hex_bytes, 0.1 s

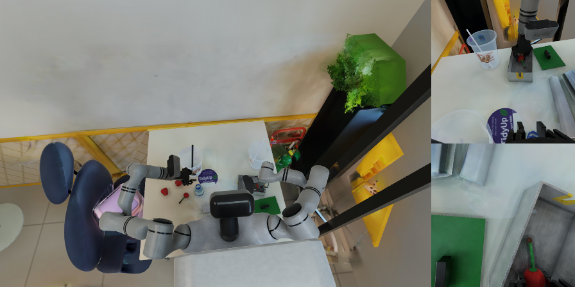R 219 1249 477, 5 98 17, -31 -15 94, 31. L -142 1084 458, 65 73 20, 10 17 -98, 26. Camera 1277, -2 85 52, 100 2 0

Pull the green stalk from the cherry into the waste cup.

800800800800800800FFF80080080080080080099F
